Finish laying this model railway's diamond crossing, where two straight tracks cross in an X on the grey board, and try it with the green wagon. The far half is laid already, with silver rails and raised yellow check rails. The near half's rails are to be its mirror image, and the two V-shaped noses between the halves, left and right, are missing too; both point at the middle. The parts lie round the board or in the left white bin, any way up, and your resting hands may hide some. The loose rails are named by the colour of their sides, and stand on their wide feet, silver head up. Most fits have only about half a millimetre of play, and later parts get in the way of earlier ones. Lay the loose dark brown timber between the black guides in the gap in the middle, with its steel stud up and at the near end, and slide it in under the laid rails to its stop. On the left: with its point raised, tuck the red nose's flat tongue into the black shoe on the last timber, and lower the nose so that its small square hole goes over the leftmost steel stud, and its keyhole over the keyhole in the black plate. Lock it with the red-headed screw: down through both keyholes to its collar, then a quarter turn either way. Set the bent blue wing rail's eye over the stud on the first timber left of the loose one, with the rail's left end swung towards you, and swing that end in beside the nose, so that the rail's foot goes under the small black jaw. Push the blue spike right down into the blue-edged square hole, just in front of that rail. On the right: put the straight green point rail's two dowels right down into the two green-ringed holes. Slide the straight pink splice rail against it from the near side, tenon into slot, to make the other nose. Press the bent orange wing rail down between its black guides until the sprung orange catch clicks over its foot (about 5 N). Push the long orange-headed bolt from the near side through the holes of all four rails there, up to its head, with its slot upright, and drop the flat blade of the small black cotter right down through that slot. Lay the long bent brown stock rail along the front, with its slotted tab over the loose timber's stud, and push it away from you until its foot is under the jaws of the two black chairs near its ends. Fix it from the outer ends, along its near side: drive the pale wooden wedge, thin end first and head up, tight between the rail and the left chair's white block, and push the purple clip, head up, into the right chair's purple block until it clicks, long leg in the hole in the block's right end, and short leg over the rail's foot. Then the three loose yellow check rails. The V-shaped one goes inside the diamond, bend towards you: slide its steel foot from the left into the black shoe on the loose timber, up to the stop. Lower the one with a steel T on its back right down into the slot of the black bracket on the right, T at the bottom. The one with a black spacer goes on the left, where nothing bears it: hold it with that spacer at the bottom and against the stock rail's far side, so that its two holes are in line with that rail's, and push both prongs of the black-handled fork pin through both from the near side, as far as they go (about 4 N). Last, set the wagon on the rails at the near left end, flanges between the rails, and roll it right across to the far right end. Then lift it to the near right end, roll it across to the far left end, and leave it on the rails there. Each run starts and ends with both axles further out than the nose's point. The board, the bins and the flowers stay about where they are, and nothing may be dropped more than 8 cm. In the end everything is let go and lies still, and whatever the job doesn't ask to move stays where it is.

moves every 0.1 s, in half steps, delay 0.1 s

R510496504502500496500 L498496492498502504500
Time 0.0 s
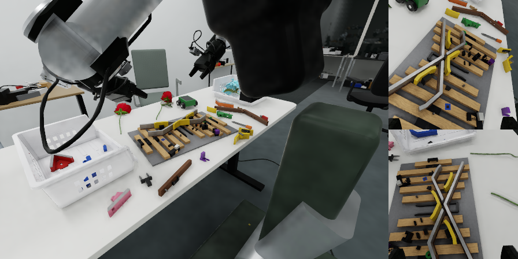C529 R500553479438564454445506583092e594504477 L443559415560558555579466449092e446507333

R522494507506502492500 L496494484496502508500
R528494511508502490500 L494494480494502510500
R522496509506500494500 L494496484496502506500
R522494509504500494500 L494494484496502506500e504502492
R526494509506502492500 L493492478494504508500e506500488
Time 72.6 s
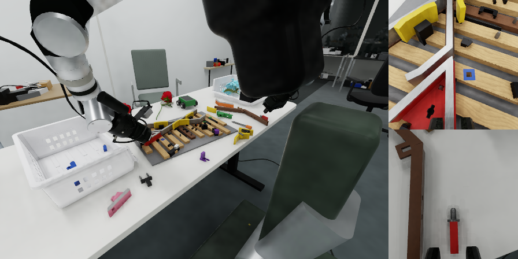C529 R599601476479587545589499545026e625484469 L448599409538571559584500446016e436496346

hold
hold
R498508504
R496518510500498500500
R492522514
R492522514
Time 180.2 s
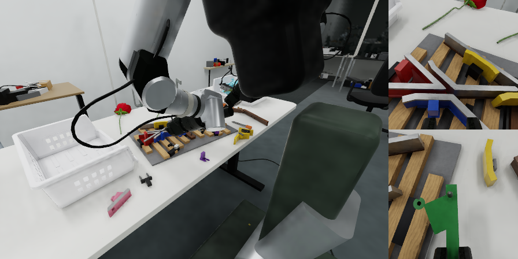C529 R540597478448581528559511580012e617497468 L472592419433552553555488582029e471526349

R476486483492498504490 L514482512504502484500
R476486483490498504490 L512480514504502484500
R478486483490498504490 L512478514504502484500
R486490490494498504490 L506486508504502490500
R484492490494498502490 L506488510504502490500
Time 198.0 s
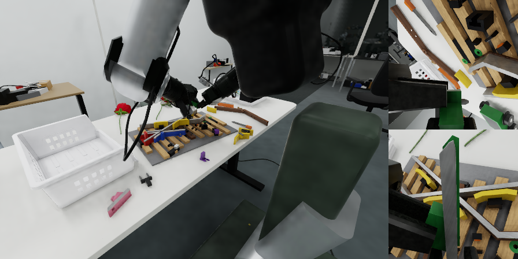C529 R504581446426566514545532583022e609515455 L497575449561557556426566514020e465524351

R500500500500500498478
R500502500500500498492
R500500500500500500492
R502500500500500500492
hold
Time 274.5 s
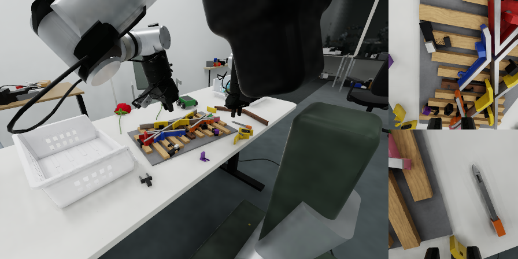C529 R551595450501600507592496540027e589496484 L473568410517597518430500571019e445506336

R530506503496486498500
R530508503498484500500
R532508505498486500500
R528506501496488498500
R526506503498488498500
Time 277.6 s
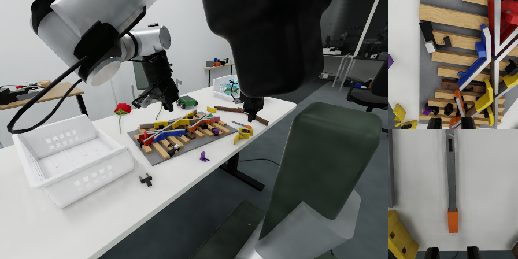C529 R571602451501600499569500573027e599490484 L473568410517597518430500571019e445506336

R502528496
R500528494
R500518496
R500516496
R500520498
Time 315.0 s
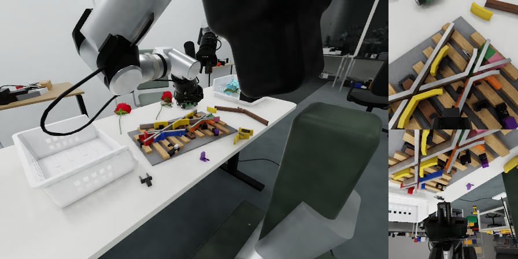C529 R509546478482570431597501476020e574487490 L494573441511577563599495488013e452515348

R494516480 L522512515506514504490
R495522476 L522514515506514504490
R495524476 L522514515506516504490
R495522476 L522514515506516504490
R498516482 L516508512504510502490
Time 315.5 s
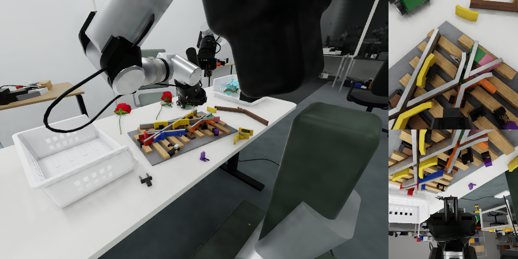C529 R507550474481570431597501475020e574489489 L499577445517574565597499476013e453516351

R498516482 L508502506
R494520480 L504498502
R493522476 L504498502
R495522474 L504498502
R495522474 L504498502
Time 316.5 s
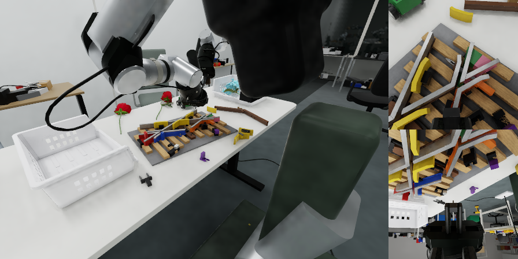C529 R505559466482570431597501475020e573494487 L500577446518574565596500473013e453516353

R495518478
R496516480
R498512484
R498512486
R498512486
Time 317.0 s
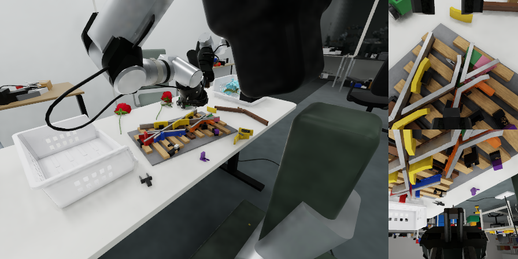C529 R504563462482570431597501475020e573496486 L501578446518574565596500473013e453516353

R498512486
R498510488
R498510488
R498510490
R500508490
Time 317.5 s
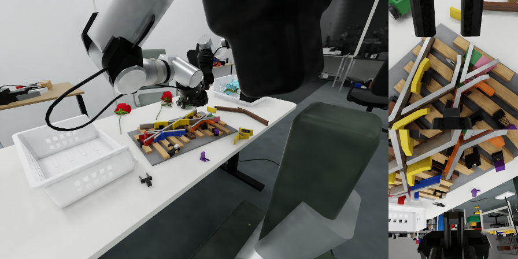C529 R503565460482570431597501475020e572498485 L501578446518574565596500473013e453516353

R500508490
R500508490
R498508490
R498506492
R498506492
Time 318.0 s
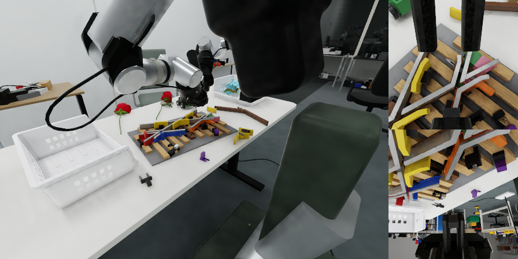C529 R503566458482569430597501475020e572498484 L501578446518574565596500473013e453516353

R500508492
R500508490
R498508490
R498508490
R500508492
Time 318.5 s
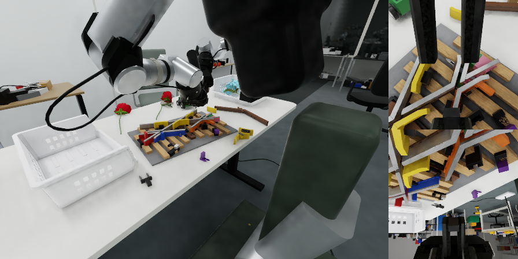C529 R503568456482569430597501475020e572499484 L501578446518574565596500473013e453516353

R500506496
hold
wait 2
R500508492
R498512488498502502500
R498514484
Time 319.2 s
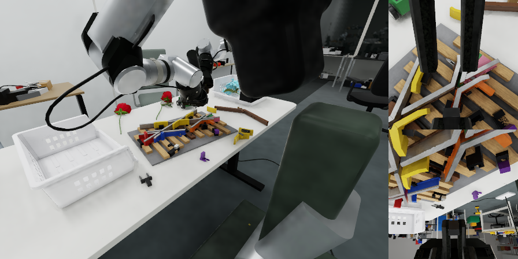C529 R502569455481569430597501475020e572500483 L501578446518574565596500473013e453516353

R498512486
R498512488
R498510490
R498510490
R498510492
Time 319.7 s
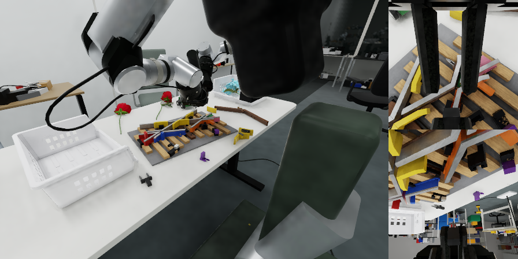C529 R502572452481569430597501474020e571502482 L501578446518574565596500473013e453516353

R500508492
R500508492
R500506494
R498506494
R498506494
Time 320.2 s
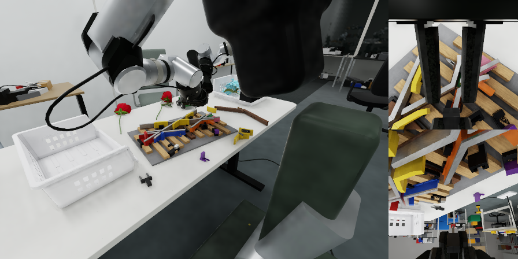C529 R501573451481569430597501474020e571503481 L501578446518574565596500473013e453516353

R498506492
R500506492
R500506492
R500506492
R498506492
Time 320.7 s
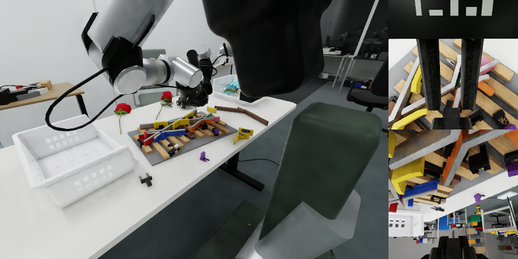C529 R501575450480569430597501474020e570504480 L501578446518574565596500473013e453516353

R498508492
R498506494
R500504496500500502486
R500502498500500502486
R500500500500500500493
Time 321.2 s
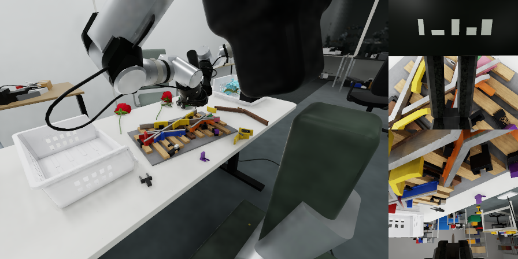C529 R501576448480569430597502474013e570505480 L500578446518574565596500473013e453516353

R500500500500500500494
R500500500500500500494
hold
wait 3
L500498500500500500514
L500498500500500500511
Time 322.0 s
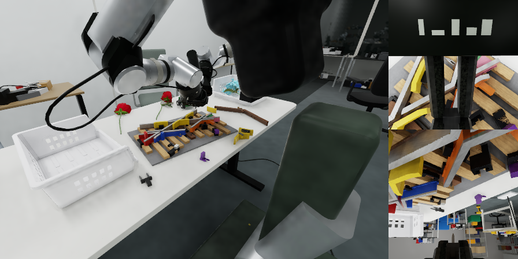C529 R501576448480569430597502474013e570505480 L501578446518574565596500473014e453516352

L498490492500500500507
L494486482
L489484478
L489486478
L492484480
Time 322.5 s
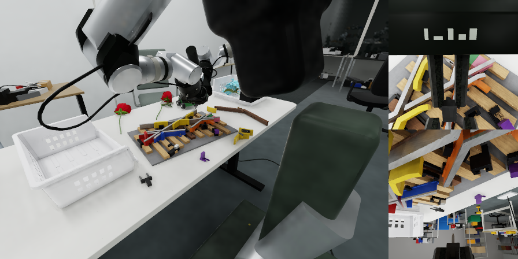C529 R501576448480569430597502474013e570505480 L500574443519573565596500472023e451515350

L491484478
L489484478
L489486478
R502504506506494500490 L494494486
R504508514512488502490 L496502494
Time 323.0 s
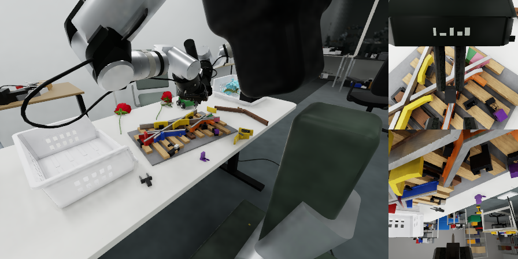C529 R501576449481569430597502475013e570504480 L499569439519573565596500472023e449512346

R505508522516484504490 L496504496
R507510526520480504490 L496504496
R505508524516484502490 L496504496
R503504522516482502490 L498504496
R505508528520480504490
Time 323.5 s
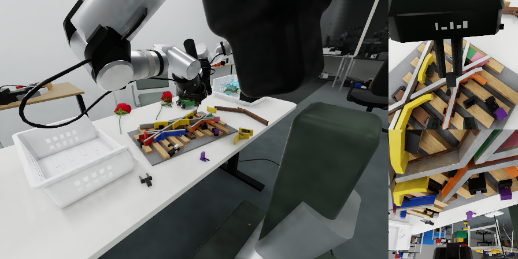C529 R502579454489578439599507490013e567502481 L499569439519573565596500472023e449512346

R503504522516484504490
R505506522518482504490
R507508528522478503490
R503504522516484504490
R503504522516484504490
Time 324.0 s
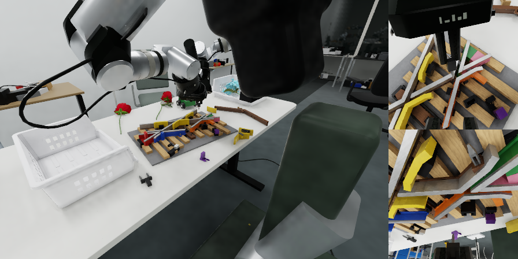C529 R503581459496587452599510508013e565499483 L499569438519574565596500473023e449512346

R507508526522478503490
R502504520516484502490
R502504520516482504490
R505508526522476503490
R502504516514486502490
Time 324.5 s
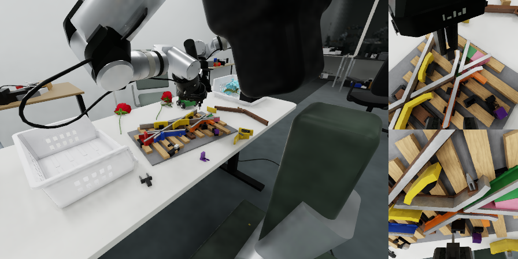C529 R505583465500594467596509526013e563497484 L499569438519574565596500473023e449512346

R502506516514484504490
R505512522522478503490
R504506514516484502490
R502506510514486504490
R502512516516484504490
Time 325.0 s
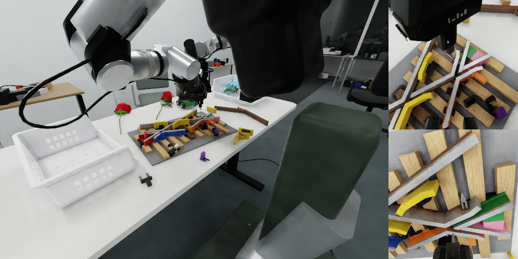C529 R505586469502598481591507542013e563496484 L499569438519574565596500473023e449512346

R504512514516484502490
R502510510514484502490
R502510504512486502490
R500510504512488502490
R500510502510488502490
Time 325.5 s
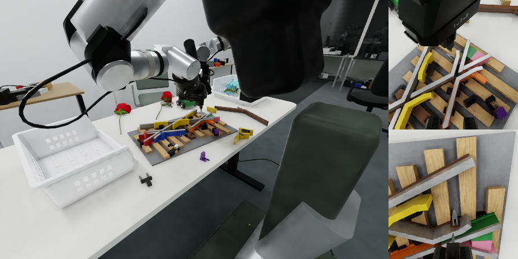C529 R506589472501600495584501554013e562496484 L499569438519574565596500473023e449512346

R500506500506490502490
R500506498
R500508498
R502510498
R504510500
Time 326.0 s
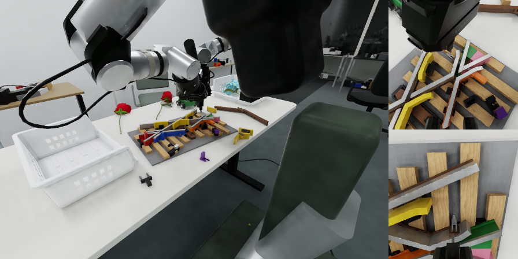C529 R506591472500600499581500558013e562497484 L499569438519574565596500473023e449512346

R502510500
R502510500
R502508498
R502508498
R502510498
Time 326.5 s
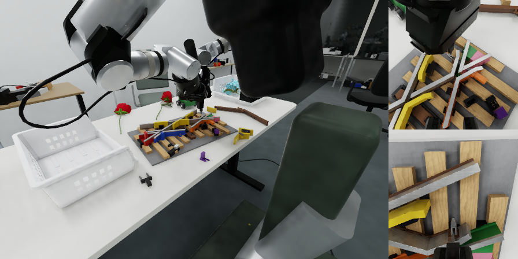C529 R506593472500600499581500558013e562498483 L499569438519574565596500473023e449512346

R502510500
R502508500
R502508498
R502508498
R502504500
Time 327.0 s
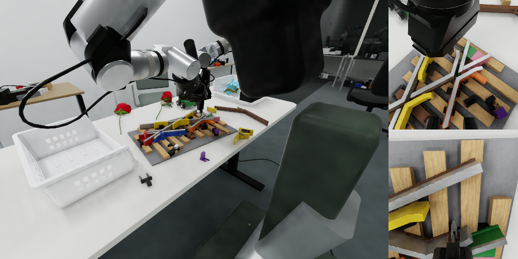C529 R507595472500600499581500558013e562499483 L499569438519574565596500473023e449512346

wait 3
R502502500
R504502498
R504504498
R502504496
R500504498
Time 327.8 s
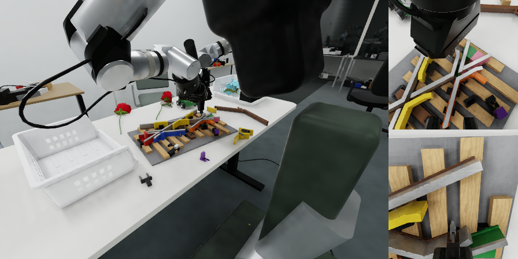C529 R507595472501600499581500559013e562499482 L499569438519574565596500473023e449512346

R500504498
R500506498
R500506498
R500506498
R500506500
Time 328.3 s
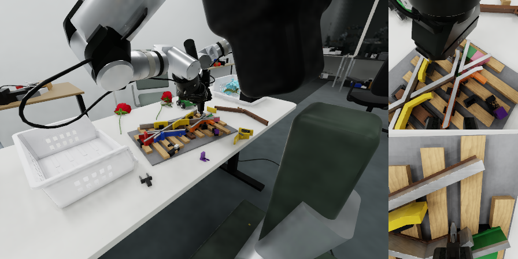C529 R507597471501600499581500558013e561500482 L499569438519574565596500473023e449512346

R500508500
R500508500
R500506500
R500506500
R500508500
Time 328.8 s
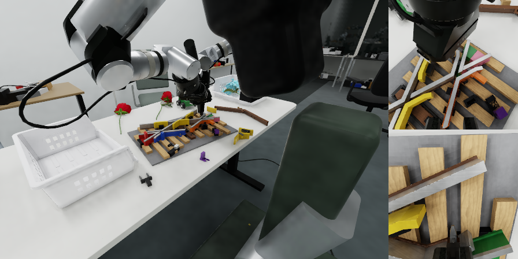C529 R507598472501600499581500558013e561501481 L499569438519574565596500473023e449512346

R500506500
R500506500
R500508498
R500506500
hold
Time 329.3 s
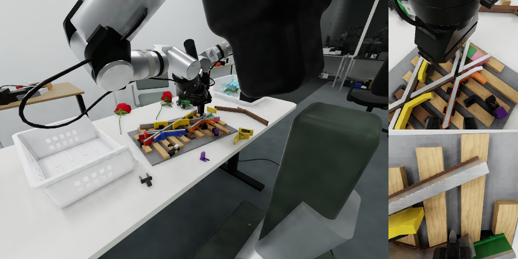C529 R507600472501600499581500559013e561501481 L499569438519574565596500473023e449512346

R500500500
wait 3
R500500500500500500514
R500500500500500500508
R500472500
R500444500
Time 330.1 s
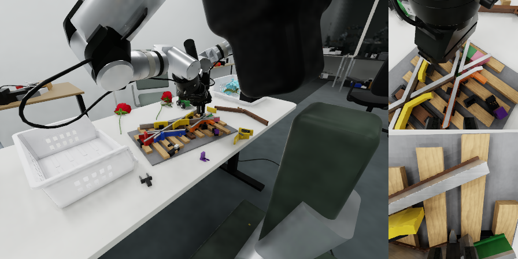C529 R507599471501600499581500559022e561501481 L499569438519574565596500473023e449512346

R496458506
R498486506
hold
hold
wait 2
R510498508500496498510
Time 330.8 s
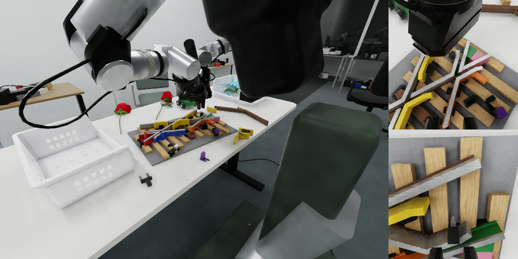C529 R507593472501600499581500559021e562498483 L499569438519574565596500473023e449512346

R520498512498492498510
R526498515498492496506
R520498512
R520500512500494498500
R524502513498492498500
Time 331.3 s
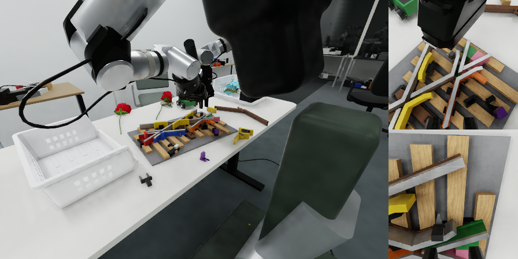C529 R512592474503600498578499563031e565496485 L499569438519574565596500473023e449512346

R526502515498492498500
R526500515498492498500
R526500515498492496500
R526502515498494496500
R522502515500494498500
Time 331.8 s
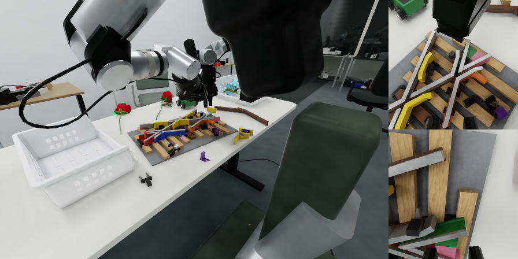C529 R518592478505600496572499569031e569495486 L499569438519574565596500473023e449512346

R524502515500494498500
R526502513498494498500
R526502515498494498500
R526502515498494498500
R526502515498494498500
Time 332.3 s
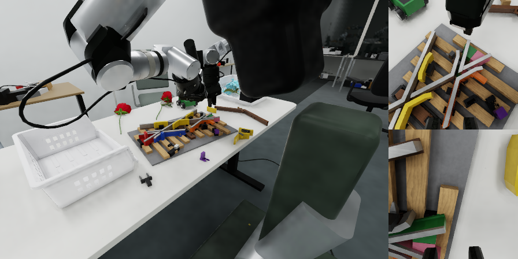C529 R524593481507600495568498573031e572493487 L499569438519574565596500473023e449512346

R528504517500494496500
R524504515500494498500
R524502513498494498500
R526502515498494498500
R526504517500494498500
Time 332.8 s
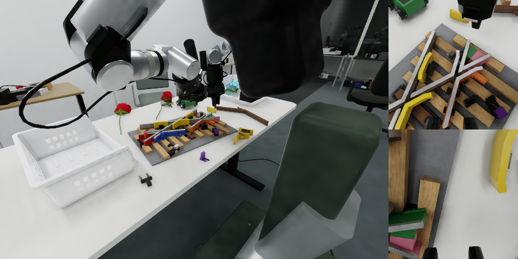C529 R530593485509599494563498578031e575492488 L499569438519574565596500473023e449512346

R528504517500494496500
R526502515498494496500
R526502517498494498500
R524504515500496498500
R526504515500496498500
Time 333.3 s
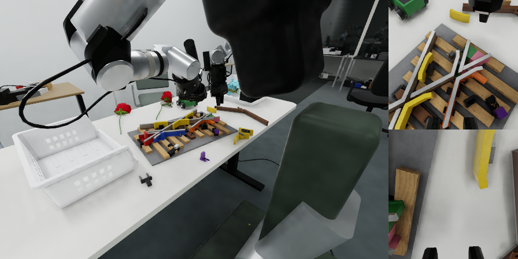C529 R536594488512599494558498581031e578490489 L499569438519574565596500473023e449512346

R526504515498494498500
R528504517498494496500
R526504517500494496500
R526504515500494498500
R528504515498494498500
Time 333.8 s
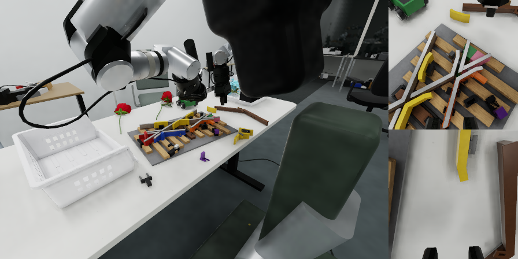C529 R543594492515599494553498585031e580489489 L499569438519574565596500473023e449512346

R524502515498494498500
R524502515500494498500
R524504515500494498500
R528506517498494496500
R526504517498494496500
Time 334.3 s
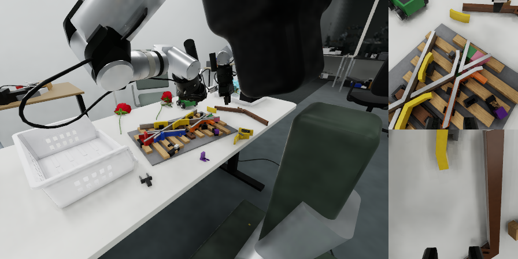C529 R549595496517598493547498588031e583489489 L499569438519574565596500473023e449512346

R526504515500494498500
R526504513500494498500e514504496
R524504513500494498500
R516504510
R514502510500498498500
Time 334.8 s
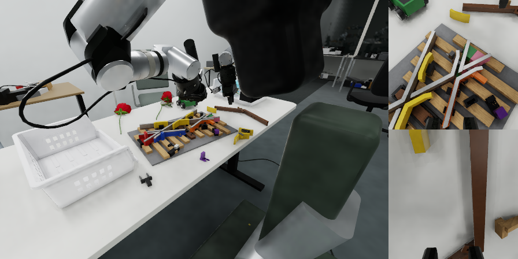C529 R555596499519598493542498591031e585489489 L499569438519574565596500473023e449512346

R514502510498496498500
R516504510
R516504510500496498500
R512502508
R512502508500496498500
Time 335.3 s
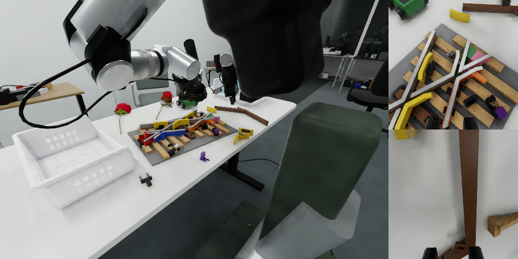C529 R558597501521598493539499592031e586489489 L499569438519574565596500473023e449512346

R512504508
R510504506500498498500
R508502504
R508502504498498500500
R508504504498496500500
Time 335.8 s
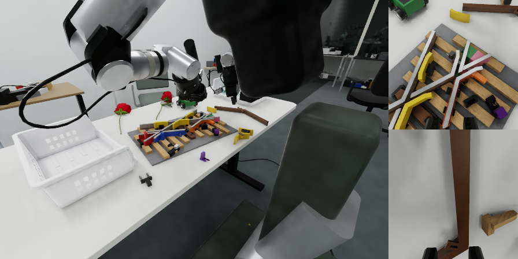C529 R560597502522597493536499593031e586489489 L499569438519574565596500473023e449512346

R508502508
R508502506
R508502506500498498500
R508502506
R506502504500496500500
